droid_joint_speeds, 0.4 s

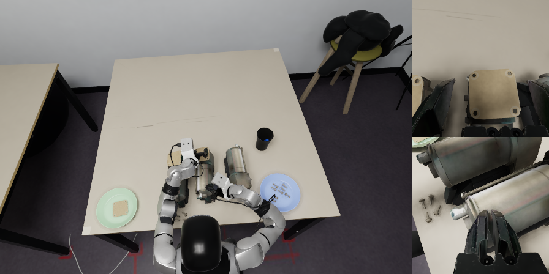R joints -48 -50 18 -28 66 62 12, 289 -25 143, 42 72 -55, 86 -51 -1, 4. L joints -81 17 -12 27 -83 58 57, 445 10 194, 78 -24 -58, -10 -96 26, 81. Camera -86 -8 1174, 52 -2 -85, -7 -100 -2

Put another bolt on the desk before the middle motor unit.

[0.29, -0.50, -0.44, -0.22, 0.26, 0.06, 0.26, 0.75, 0.21, 0.46, 0.20, -0.25, -0.23, 0.33, -0.10, 0.00]
